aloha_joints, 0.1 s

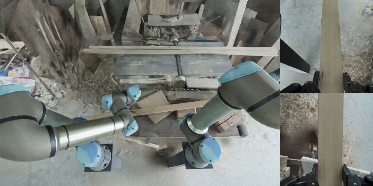R joints 25 -81 110 -124 -93 -159, 335 -734 182, -1 -9 -100, -100 -8 2, 42. L joints 29 -100 139 -106 -81 23, 258 203 100, -5 42 -90, 100 8 -1, 42. Camera -97 48 1047, 48 -1 -88, -2 -100 0
[0.512, -1.745, 2.432, -1.853, -1.417, 0.407, 0.47, 0.440, -1.406, 1.914, -2.164, -1.617, -2.776, 0.48]

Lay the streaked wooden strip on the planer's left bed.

[0.638, -1.734, 2.421, -1.872, -1.360, 0.535, 0.02, 0.504, -1.420, 1.944, -2.166, -1.618, -2.703, 0.01]
